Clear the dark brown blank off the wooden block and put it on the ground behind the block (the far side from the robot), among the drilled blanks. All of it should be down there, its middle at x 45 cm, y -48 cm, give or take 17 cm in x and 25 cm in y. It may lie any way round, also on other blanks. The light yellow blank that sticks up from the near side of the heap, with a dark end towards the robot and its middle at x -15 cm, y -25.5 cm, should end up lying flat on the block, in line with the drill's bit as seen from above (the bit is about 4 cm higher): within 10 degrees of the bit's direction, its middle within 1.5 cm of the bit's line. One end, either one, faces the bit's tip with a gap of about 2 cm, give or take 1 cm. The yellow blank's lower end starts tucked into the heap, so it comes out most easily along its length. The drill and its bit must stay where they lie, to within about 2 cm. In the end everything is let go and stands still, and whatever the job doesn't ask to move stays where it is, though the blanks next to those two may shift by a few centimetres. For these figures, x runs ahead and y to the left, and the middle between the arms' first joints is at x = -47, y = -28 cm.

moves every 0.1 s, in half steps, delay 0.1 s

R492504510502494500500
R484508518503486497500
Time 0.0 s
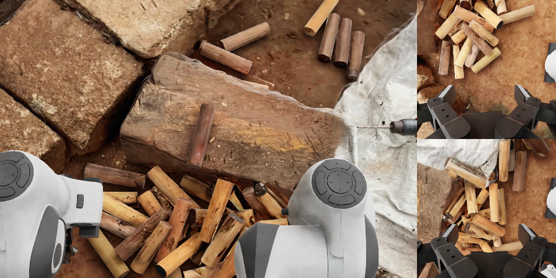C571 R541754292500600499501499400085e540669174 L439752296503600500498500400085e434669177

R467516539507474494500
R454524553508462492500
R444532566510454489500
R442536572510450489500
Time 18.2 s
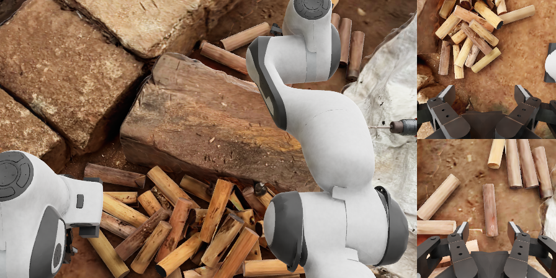C571 R554804415505597524592505461056e549711285 L439752296503600500498500400085e434669177

R447392396485518514500
R443420389485518514500
R445442388486516512500
R447460389488516511500
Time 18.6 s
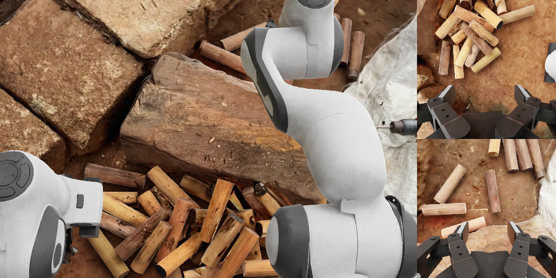C571 R547788404501598519589508455056e547696277 L439752296503600500498500400085e434669177

R463478419492512508500
R464486420494512508500
R460490421496512507500
R452492417496512509500
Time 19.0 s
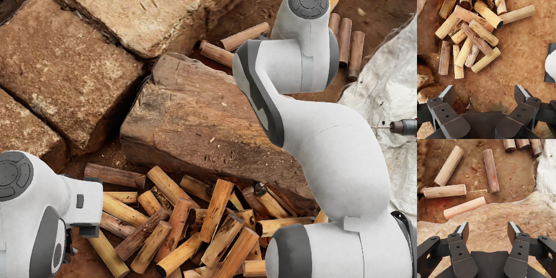C571 R541785390499599514586508450056e546685268 L439752296503600500498500400085e434669177

R462490437498510507500
R459490436498510507500
R456492433500510506500
R450494424498512507500
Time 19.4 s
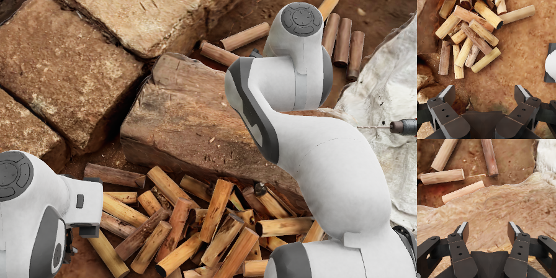C571 R536785380497599512585509448056e545679262 L439752296503600500498500400085e434669177

R461494442500510506500
R458492438500510506500
R455492437500510506500
R449492428500512506500
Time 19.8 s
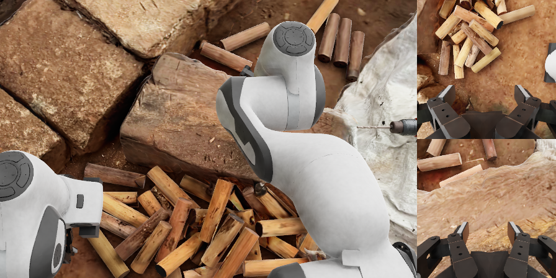C571 R530785369494599510583510445056e543674255 L439752296503600500498500400085e434669177

R458492447500510506500
R455490443500510506500
R454490439500510506500
R448492431500510506500
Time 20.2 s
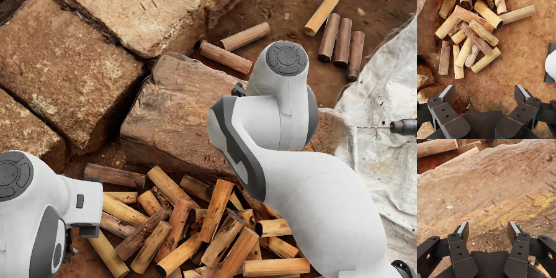C571 R525786360492599508581511442056e541670249 L439752296503600500498500400085e434669177

R456490449501508504500
R451488446501508504500
R449488443500510506500
R444490434500512506500
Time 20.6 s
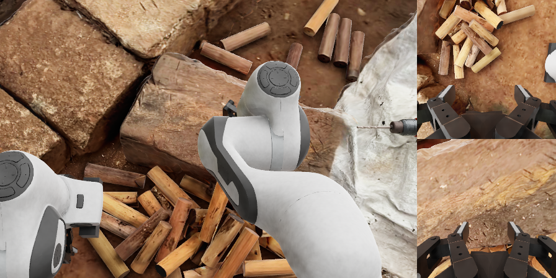C571 R519786348490599506579512440056e539667241 L439752296503600500498500400085e434669177

R455490452501510504500
R452488448501508504500
R449488445501510506500
R442488434500510506500
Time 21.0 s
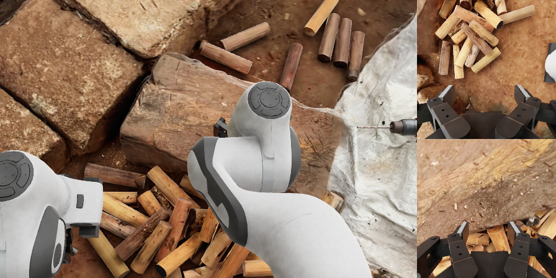C571 R515787339489599505577512437056e538665235 L439752296503600500498500400085e434669177

R453488452501508506500
R450486451501508504500
R448486447501510506500
R441488437500510506500
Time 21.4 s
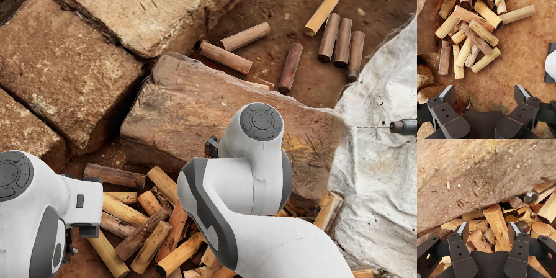C571 R509787329487599504575512435056e536663228 L439752296503600500498500400085e434669177

R449488453501508504500
R449488451501508504500
R445490446501508506500
R439492437500508506500
